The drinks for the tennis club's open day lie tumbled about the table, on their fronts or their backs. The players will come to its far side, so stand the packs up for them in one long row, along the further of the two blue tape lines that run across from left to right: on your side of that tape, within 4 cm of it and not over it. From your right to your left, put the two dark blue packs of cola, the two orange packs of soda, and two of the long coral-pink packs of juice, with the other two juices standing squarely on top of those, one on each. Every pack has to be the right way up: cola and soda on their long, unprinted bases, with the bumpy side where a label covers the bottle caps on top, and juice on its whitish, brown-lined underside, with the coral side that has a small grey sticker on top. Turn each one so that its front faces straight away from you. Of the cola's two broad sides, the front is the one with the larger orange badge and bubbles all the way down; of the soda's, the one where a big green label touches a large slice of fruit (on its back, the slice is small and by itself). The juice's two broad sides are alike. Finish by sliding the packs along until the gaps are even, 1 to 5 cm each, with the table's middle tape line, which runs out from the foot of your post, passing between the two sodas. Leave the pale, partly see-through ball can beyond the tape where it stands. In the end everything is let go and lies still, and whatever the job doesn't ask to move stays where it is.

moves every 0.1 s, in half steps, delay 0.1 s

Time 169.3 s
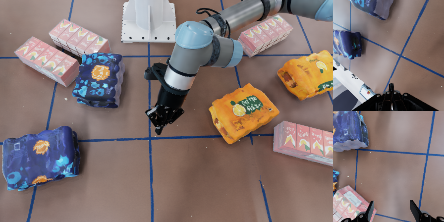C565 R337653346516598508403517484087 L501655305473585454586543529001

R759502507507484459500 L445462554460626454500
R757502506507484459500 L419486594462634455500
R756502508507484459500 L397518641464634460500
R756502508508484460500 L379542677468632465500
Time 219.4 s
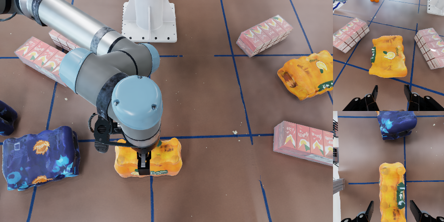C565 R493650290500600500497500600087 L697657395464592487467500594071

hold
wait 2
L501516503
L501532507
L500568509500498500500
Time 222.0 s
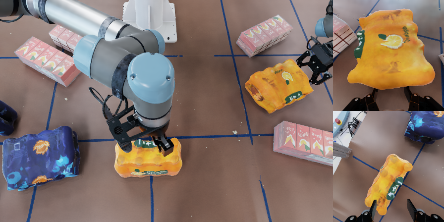C565 R500650299502600496440505580075 L650689379465593486462500593071

R544500561485350504473 L344498441
R541500558482348505469 L344498441
R540500555481348507472 L344498441
R538500554480348508470 L343498442499496502500
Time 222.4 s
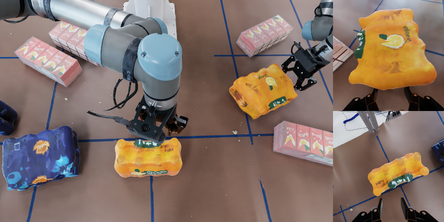C565 R505650306505600491405507529048 L632689372465593486462500593071

R539500552478348509472 L342498446499492502500
R537500551477350511473 L339498456499482502500
R537500551476350513475 L338498464500470500500
R537500551473350514480 L338498467500462500500
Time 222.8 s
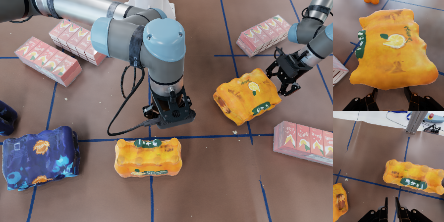C565 R510650312508599487406503467020 L614689365466593485459500591071

R537500551473350516482 L338498467500456500500
R536500550472352517490 L339496460500454500500
R536500550470352517492 L342496455499452502500
R537500549469352518500 L345496448499452502500
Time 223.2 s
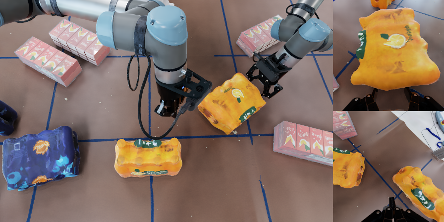C565 R514650318512598482443492418002 L595689361469593479444500583071

R537500549466352519500 L346496442499450502500
R538500550464352520500 L365496439499458502500
R537500551461354521500 L380496440500464500500
R537500551460354523500 L422468465500476500500
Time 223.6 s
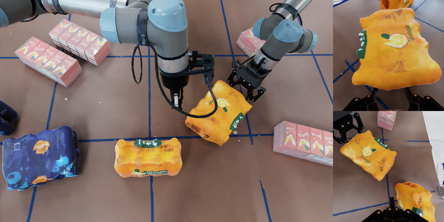C565 R518650324517596478502477403000 L578689354474593474428500570071

R537498551457356524500 L460440487500486500500
R539500552455356525500 L482404500500492500500
R538500554452358526500 L494376504
R540506555451358528500 L497366492503498508500
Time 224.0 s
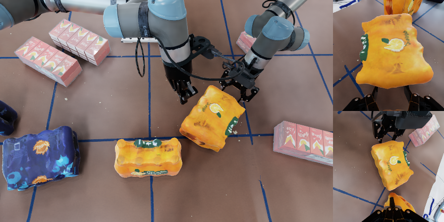C565 R523650330523594473558465427000 L571683351476593472423500564071

R542510556449360529500 L497366483507498517500
R542518556446360529500 L490366455516498532514
R542524556444360529500 L486366433523496544514
R539538552441362530500 L476382389530496561517
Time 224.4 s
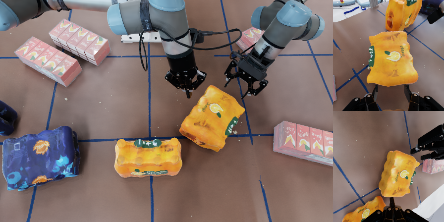C565 R528651336529590469591464480000 L570668349470592474423493563071

R536550550439364530500 L469402352536496573517
R531564542439370530500 L468430331538496574505
R524576534439376530500 L468450322537496571500
R517574524448396526500 L476468347530498557500
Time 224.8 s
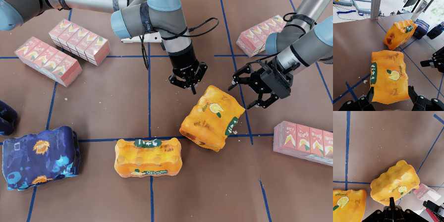C565 R532656342537586466589478541000 L566656333446583485427463558087

R510570516456416521500 L482478371524498543500
R506550512471444515500 L490486415514500527500
R501534507482466509500 L494490448508500515500
R500520504490482506500 L496494471503500508500
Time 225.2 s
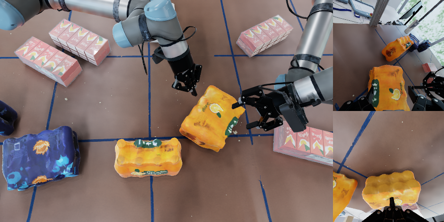C565 R534664344542583465568496573000 L564654317430571493436443552088

R501510503495490502500 L498496486
R499506502 L499496493
L499498497
L499498497
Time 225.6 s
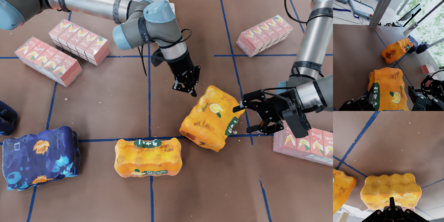C565 R534666345543583464564500577000 L564653314429570494438441551088

hold
hold
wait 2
R491512500502494501500 L497512510501494498500
R481526502500486500500 L493524519501486498500
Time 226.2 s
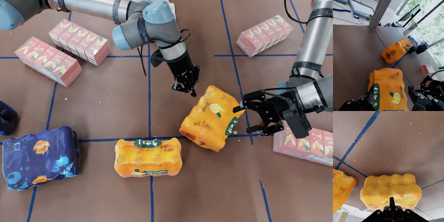C565 R534666345543583464563500577000 L563653314429570493438441551088

R476566504500482500500 L492566525501484498500
R473600500500482500500 L490604531502482501500
R480624499500486500500 L492630525502486501500
R487638500500492500500 L496646518502490501500
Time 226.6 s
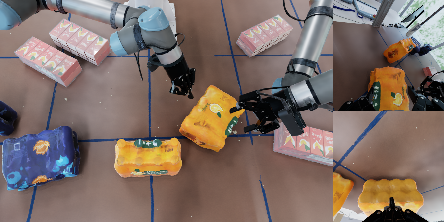C565 R532673345546583467558500581000 L563659316429570489435441548088

R492616503 L498622513
R496588503 L497592507
R515550492 L483558516
R530526483 L471534524
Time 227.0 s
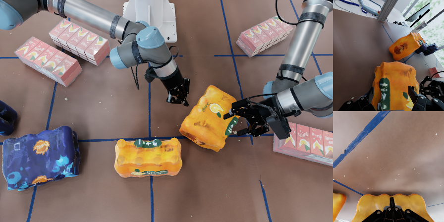C565 R530688345546583469556500583000 L562674317430570487433441545088

R535510479 L466518526
R535502479 L465510527
R524500483 L471502524497500496500
R512498488 L475494519496500494500
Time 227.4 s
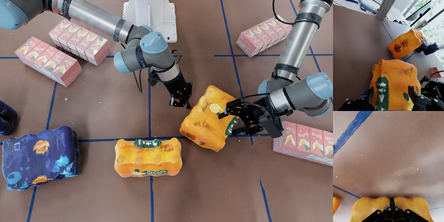C565 R533691344546583469556500583000 L559676319430570487433441545088

R505500494497500496500 L474482521493502488500
R501502498 L474474521490502484500
R497502501495500493500 L468466525486502478500
R494504504493500492500 L461460530484502474500
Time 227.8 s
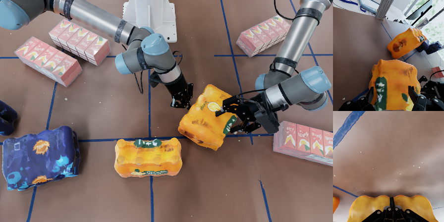C565 R534691343547583469556500583000 L557675321433573484430445546088

R491504505494500490500 L457456535481502471500
R488506506494500490500 L450454538478502467500
R488506507494500490500 L446454543476502466500
R488508507494500490500 L443454546477502465500
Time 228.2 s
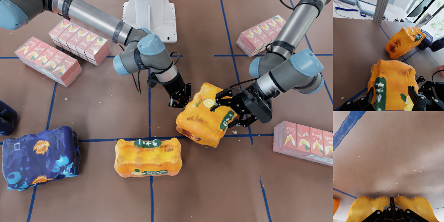C565 R532692344549580467556500583000 L552669323442579478424458550088

R487508509492500489500 L441458549477502465500
R487508509492500489500 L438460550477502465500
R486508511492500489500 L435464551477502465500
R483508512494500490500 L435468553479502465500
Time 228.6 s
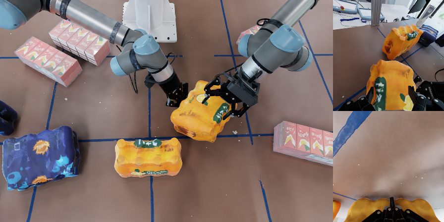C565 R530694345552577464556500583000 L546664328454584470419475554088

R480508515495500493500 L435474551480502468500
R474508516 L438478550482502469500
R460500527 L438480550484502474500
R450494536 L437480547487502481500
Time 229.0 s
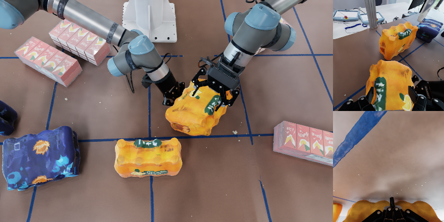C565 R528695347555575463556500583000 L538660333466586462417491555088

R423472554 L434482550493502488500
R400456570 L430484553495500493500
R381440581 L425484555
R371428589 L421484558
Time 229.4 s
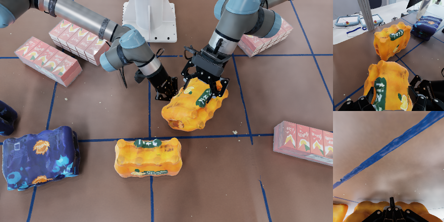C565 R521694351555574462556501583000 L532658337471586459417499556088

R378424583 L418488560
R390424576 L417490562
R414432559 L415496561
R437440543 L414500563
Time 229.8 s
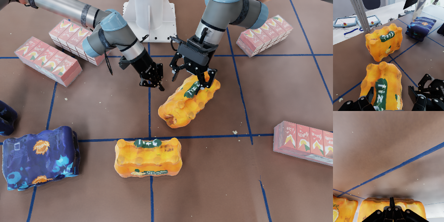C565 R505685363555574462556501583000 L521656345472586458417500556088

R460422527500500500540 L433476548503502499500
R477402516500500500540 L454452536
R488360507500500500540 L478442523513504491500
R494324504501500498540 L493440514524506483500
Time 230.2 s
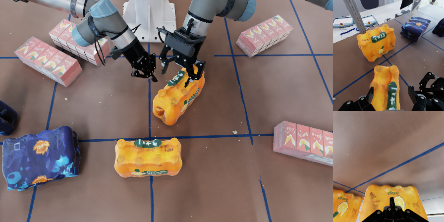C565 R499676367555575462556501583007 L513653350472587459417500556088

R496326498500500500540 L511448510534508474500
R496342498500500500540 L522456506542510469500
R498388499500500500540 L536468508550510464500
R499428497500500500540 L547476509557512461500
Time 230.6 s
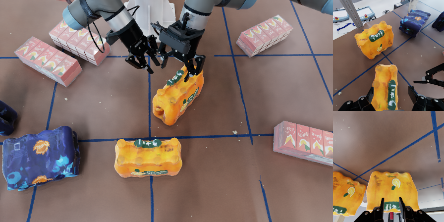C565 R498657367555575463556500583046 L514647352480593470419501559088

R501458498500500500536 L552486507554512462500
R501476498500500500522 L555490506550510464500
R501486498500500500509 L539492506536508475500
R501490498500500500507 L527496504523504484500
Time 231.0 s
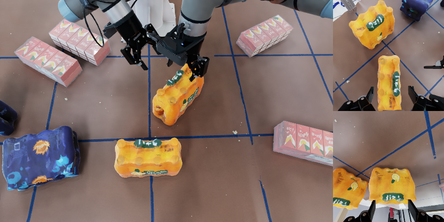C565 R498651367555575463556500583083 L520645352495600492422501563088

R502492496 L514498502512502493500
R501496498 L508500502506500496500
hold
hold
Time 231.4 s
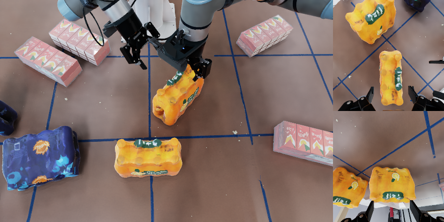C565 R498650367555575463556500583087 L522645353499600500423500564088

hold
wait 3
L493518501
L488536503500498500500
L487572505
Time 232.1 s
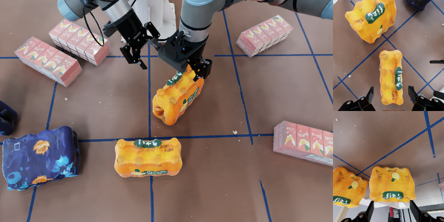C565 R498649367555575463556500583087 L522645353500600500423500563088

L488606507
L493612505
L496610505
L498580504
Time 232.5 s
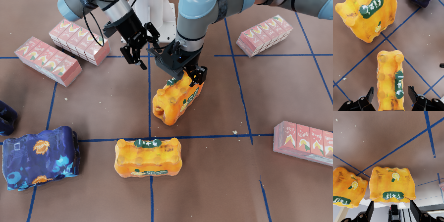C565 R498650367555575463556500583087 L521654353500600500422500563088

L500554504
L500530504500500500478
L500516504500500500478
L500508504500500500478
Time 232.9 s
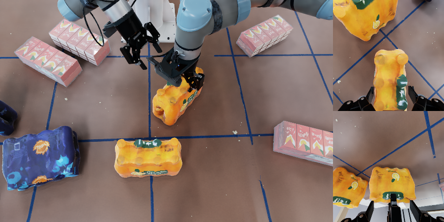C565 R498650367555575463556500583087 L520663353500600500422500563088

L501504503
L504500497500508500483
L506500487500518500485
L507500477501534498485
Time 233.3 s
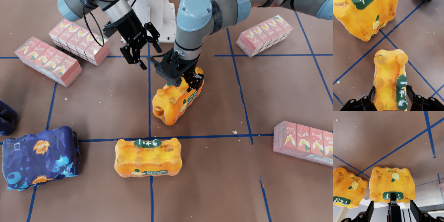C565 R498650367555575463556500583087 L520663353499600500423499563081

L510500465501548498486
L511500459499558497490
L512500457498566499490
L510500456500572500490
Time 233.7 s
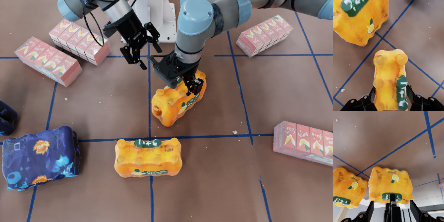C565 R498650367555575463556500583087 L521663350500600500435500576080

L510500456500576500490
L508500455500576500490
L508500455500576500490
L508500455500572500490
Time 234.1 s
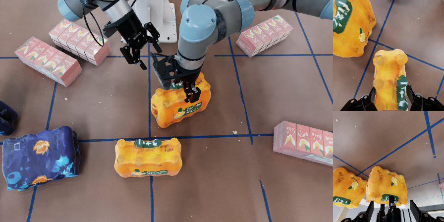C565 R498650367555575463556500583087 L522663344500600500461500592080

L509500453500570500490
L509500453500554500490
L509500453500542500490
L508500464500526500490
